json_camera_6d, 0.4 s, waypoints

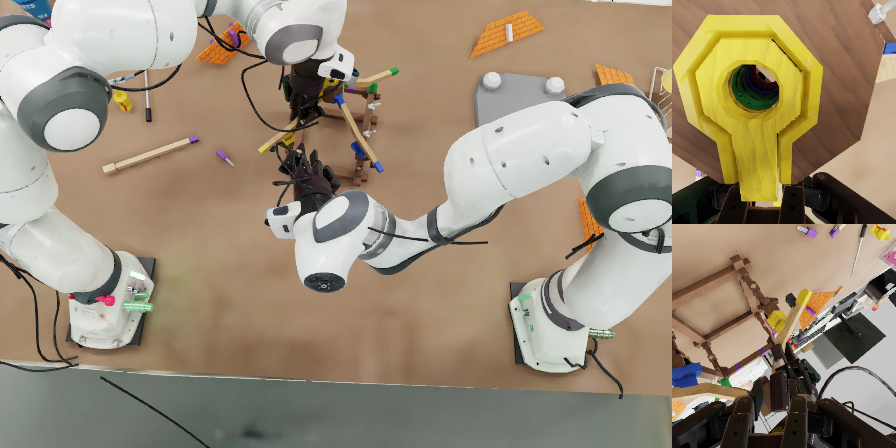R -61 -153 1059, -13 -71 70, -82 -32 -47, 29. L -89 -244 1158, -21 49 85, 59 75 -29, 23. Camera 1205, 2 -35 -94
{"right": {"position": [-0.061, -0.153, 1.059], "rotation": [-0.556, 0.630, 0.542, -0.822, -0.319, -0.472], "gripper": 0.029}, "left": {"position": [-0.089, -0.244, 1.158], "rotation": [0.780, -0.439, 0.446, 0.591, 0.752, -0.292], "gripper": 0.023}}

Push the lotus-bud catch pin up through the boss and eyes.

{"right": {"position": [-0.061, -0.153, 1.059], "rotation": [-0.556, 0.630, 0.542, -0.822, -0.319, -0.472], "gripper": 0.030}, "left": {"position": [-0.087, -0.246, 1.154], "rotation": [0.780, -0.439, 0.446, 0.591, 0.751, -0.295], "gripper": 0.023}}
